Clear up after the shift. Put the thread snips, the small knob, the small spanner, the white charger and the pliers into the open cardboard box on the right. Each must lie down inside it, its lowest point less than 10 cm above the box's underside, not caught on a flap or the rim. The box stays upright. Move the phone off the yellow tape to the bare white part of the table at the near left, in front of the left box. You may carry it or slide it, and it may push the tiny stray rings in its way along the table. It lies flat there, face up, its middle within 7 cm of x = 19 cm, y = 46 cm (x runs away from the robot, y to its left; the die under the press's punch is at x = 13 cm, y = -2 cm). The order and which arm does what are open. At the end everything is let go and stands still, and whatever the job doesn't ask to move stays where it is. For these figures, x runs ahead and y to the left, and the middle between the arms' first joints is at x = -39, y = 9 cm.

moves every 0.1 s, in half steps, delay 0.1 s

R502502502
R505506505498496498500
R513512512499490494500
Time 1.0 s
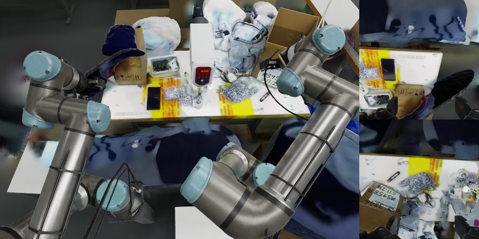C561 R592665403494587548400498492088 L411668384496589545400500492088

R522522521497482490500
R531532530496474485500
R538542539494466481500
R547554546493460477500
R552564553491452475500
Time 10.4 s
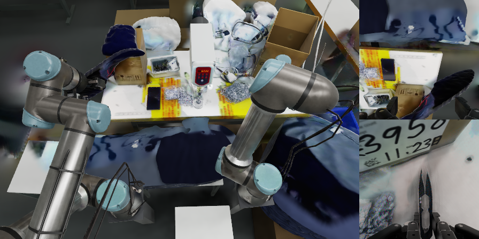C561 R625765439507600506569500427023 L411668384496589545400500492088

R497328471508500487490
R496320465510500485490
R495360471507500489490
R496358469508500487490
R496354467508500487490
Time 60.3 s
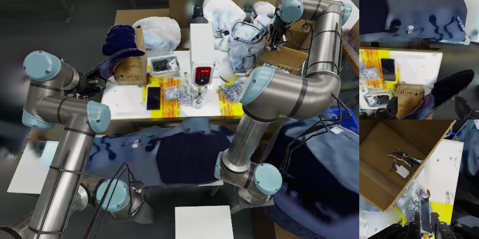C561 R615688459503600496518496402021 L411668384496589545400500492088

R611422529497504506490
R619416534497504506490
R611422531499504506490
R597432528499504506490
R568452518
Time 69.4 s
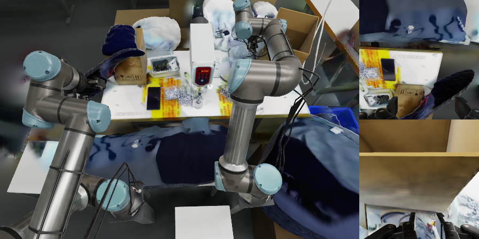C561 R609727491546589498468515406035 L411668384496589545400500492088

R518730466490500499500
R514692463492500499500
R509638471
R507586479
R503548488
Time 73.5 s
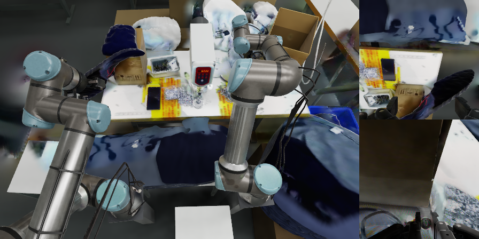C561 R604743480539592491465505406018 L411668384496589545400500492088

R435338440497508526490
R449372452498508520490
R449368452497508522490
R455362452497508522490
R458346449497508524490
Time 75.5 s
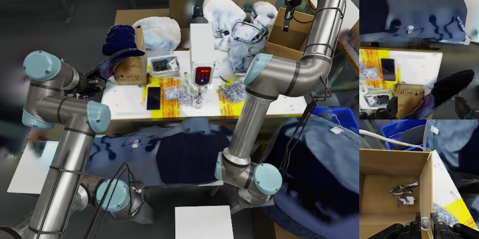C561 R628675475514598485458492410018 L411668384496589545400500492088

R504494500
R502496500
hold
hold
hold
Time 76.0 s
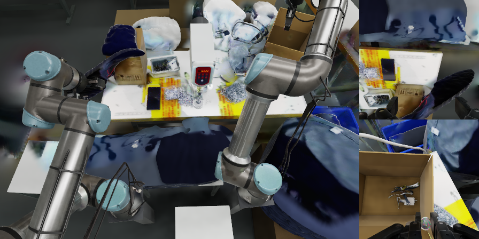C561 R629674475514598485458492410018 L411668384496589545400500492088

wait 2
R508548515497502506490
R531668546490502517490
R554824571482502530490
R551802562485502528490
R539738543487502523490
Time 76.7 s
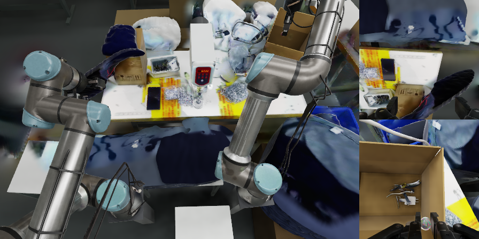C561 R632691480508598482458487410018 L411668384496589545400500492088

R539806529487502529490
R526736515489502523490
R528808503487504529490
R519738496489504523490
R514724488489504521490
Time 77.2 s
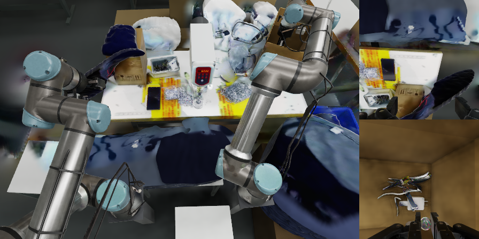C561 R638733485495597475459475412018 L411668384496589545400500492088

R507654489494502515490
R503600490497502510490
R501556494497500506490
R500528496
R500514498
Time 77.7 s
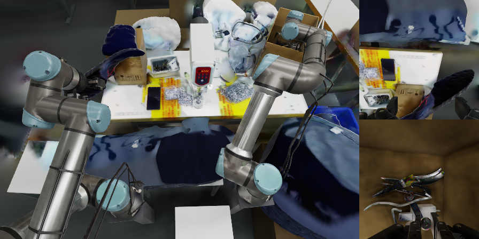C561 R640755483487595472460469413018 L411668384496589545400500492088

R500508498
R500504500
hold
hold
hold
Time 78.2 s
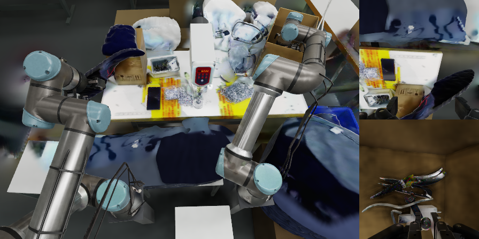C561 R640757483487595472461469414018 L411668384496589545400500492088

hold
hold
R500498500500500500522
R500498500500500500522
R500498500500500500522
R500498500500500500522
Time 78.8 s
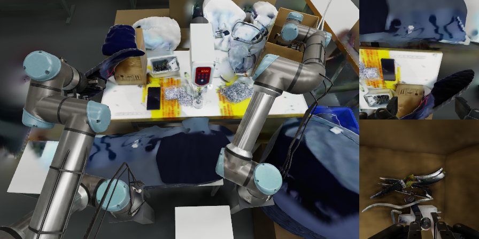C561 R640756483487595472461469414023 L411668384496589545400500492088

R502472500502500498513
R502444502504500498500
R505400505508500497500
R507362507513500495500
R509336507515500494500
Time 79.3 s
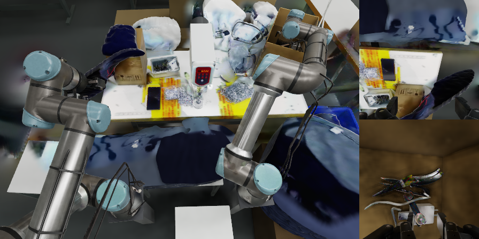C561 R640751483487595473461470413040 L411668384496589545400500492088

R509320505517500492500
R508358503515500494500
R508354501515500492500
R506350499517500492500
R506334497519500490500
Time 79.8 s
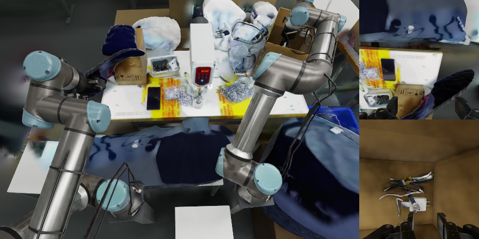C561 R641728484491598480460478411040 L411668384496589545400500492088

R507320495523500489500
R505358495519500492500
R503360494519500492500
R503360492519500490500
R503370494517500492500
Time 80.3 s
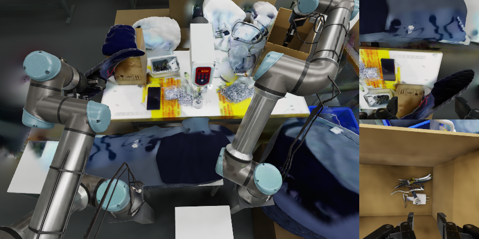C561 R642705484495599490459489410040 L411668384496589545400500492088

R503382494517500492500
R503414494511500493500
R500444496508500497500
R500468498
R500484498
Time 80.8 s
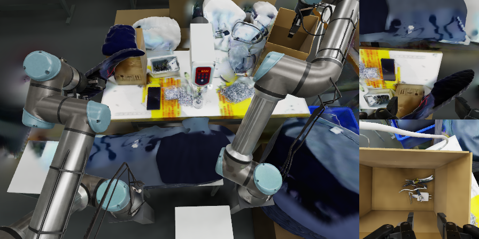C561 R642690483499600497459497409040 L411668384496589545400500492088

R500492498
R500494500
R502496500
hold
hold
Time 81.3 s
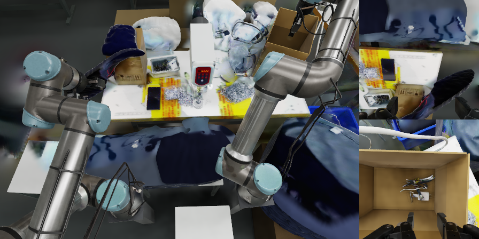C561 R642688483499600499459498409040 L411668384496589545400500492088

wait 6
R498504500 L503504506
L513514528496500500500
L527530558492502499500
L545554594486504498500
L565580629482504498500
L584612657476506497500
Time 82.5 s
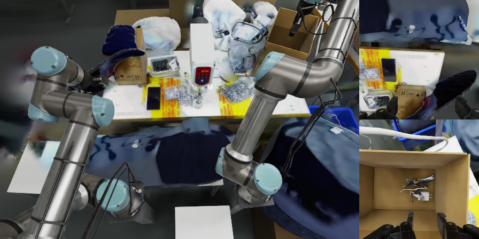C561 R642688483499600499459498409040 L414671390497590543400500492088

L602648677472506497500
L584624641478504497500
L593652648476504497500
L603682649474504497500
L583652617478504497500
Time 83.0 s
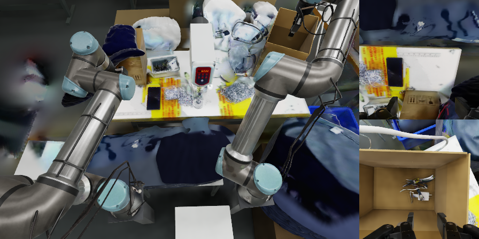C561 R642688483499600498459498409040 L427690413499595531400501495088

L594686622476504499500
L601718619474504499500
L582678592478504499500
L588708587476504499500
L590728577474504499500
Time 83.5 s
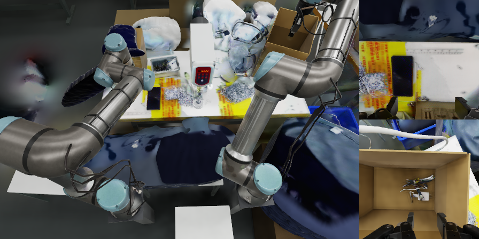C561 R642688483499600498459498409040 L440718431500598519400501497088

L570684557480504500500
L571702549480502500500
L566704538480502502500
L563704528480502502500
L556686519482502502500
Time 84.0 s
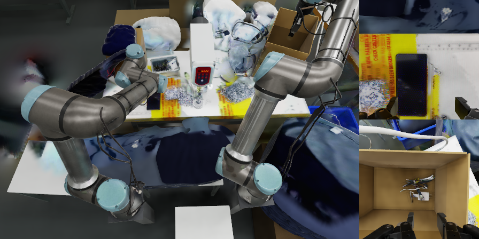C561 R642688483499600499459498409040 L451749440500600507400500498088

L543646511486502500500
L530598506490502501500
L518558502
L510530501
L506514501
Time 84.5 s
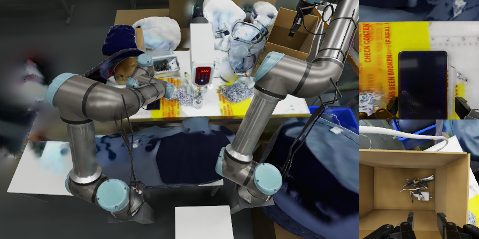C561 R642688483499600499459498409040 L457769442500600500400500499088

L504506500
L502504500
hold
hold
hold
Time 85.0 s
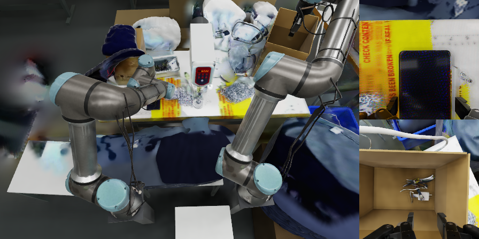C561 R642688483499600499459498409040 L458770442500600499400500500088

hold
L500498502
L500500504
L500502504
L501504506500498500500
L500504504
L500506502
L500506502
L498508500
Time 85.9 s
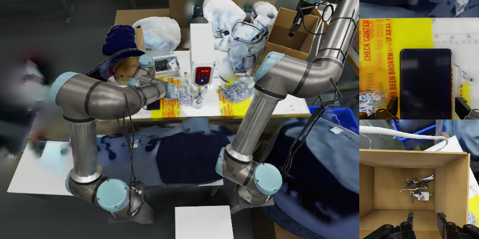C561 R642688483499600499459498409040 L458771442500600500400500499088

L498510500
L498510500
L498510500
L498510498
L498510498
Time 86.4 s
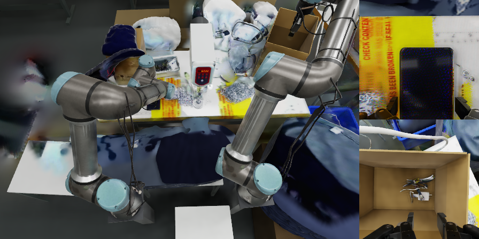C561 R642688483499600499459498409040 L458771443500600500400500499088

L498510498
L498510498
L498512498
L498510498
L498510498
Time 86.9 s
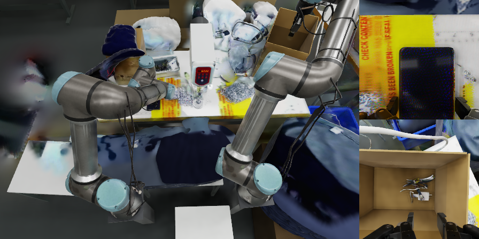C561 R642688483499600499459498409040 L458773443500600500400500499088

L498510498
L498512498
L498512498
L498512498
L498510498
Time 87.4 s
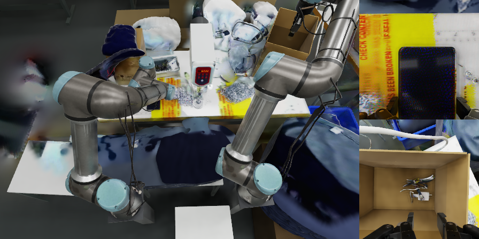C561 R642688483499600499459498409040 L458774443500600500400500499088

L498510498
L496512498
L500500500
hold
L500498500
hold
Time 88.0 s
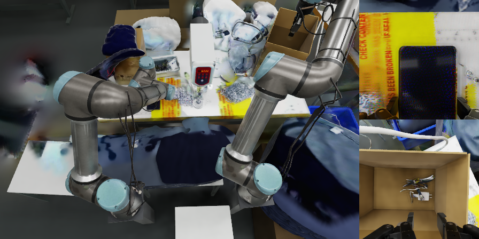C561 R642688483499600499459498409040 L458774443500600500400500499088

hold
hold
hold
hold
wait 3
L498500498502500500482
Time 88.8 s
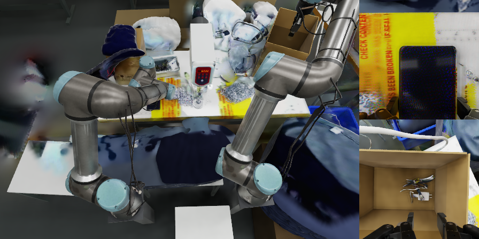C561 R642688483499600499459498409040 L458774443500600499400500499088

L498500498502500500482
L500500498502500498482
L500500498
L498492496500500500487
L498488496500500500487
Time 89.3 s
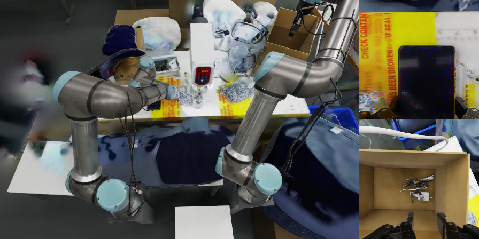C561 R642688483499600499459498409040 L459774443500600501400500499083

L491476495498500500487
L482462496
L455446493
L429434490
L413428488
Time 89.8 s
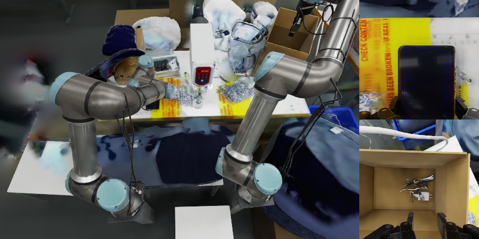C561 R642688483499600499459498409040 L456770442500600500400500499083

L403428484
L413438486
L425446487
L447462490
L466474494
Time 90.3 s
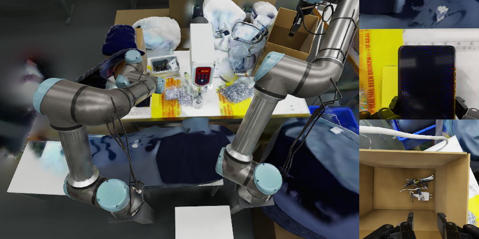C561 R642688483499600499459498409040 L444761440500600500400500499083

L480484496
L490490497
L494494499
L498496500
hold
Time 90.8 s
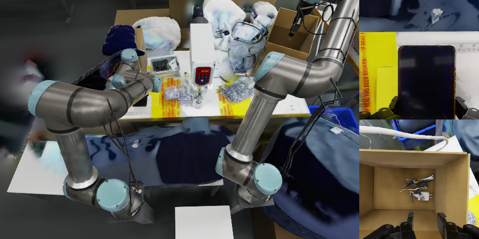C561 R642688483499600499459498409040 L441758440500600500400500499083

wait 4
L458516499
L364554490
L276590471
L294586468
L304584459
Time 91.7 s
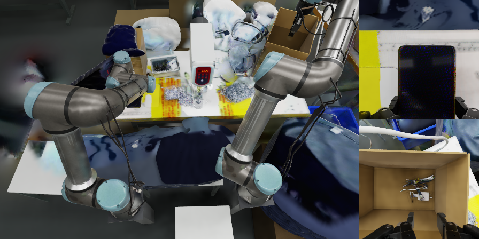C561 R642688483499600499459498409040 L428762439500600500400500499083

L367558466
L416540476
L454524484
L477516491
L489510495
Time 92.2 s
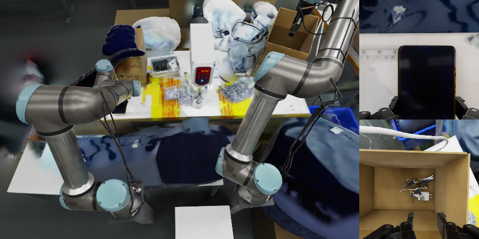C561 R642688483499600499459498409040 L408770435500600500400500499083

L495508495
L498506496
L500504498
hold
hold
